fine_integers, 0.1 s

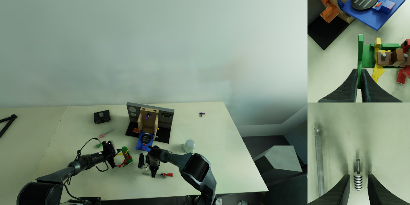R 210 -60 19, 1 1 -100, 99 -12 1, 24. L 283 166 89, 50 -52 -69, -84 -47 -26, 6. Camera -54 -41 936, 66 -3 -75, -3 -100 1
20970,-6013,1930,23449,20890,186,2411,28335,16605,8921,22873,-15134,11401,581

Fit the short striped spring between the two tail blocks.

20919,-6108,1306,23343,20993,-4,2534,28352,16592,8929,22891,-15120,11385,0
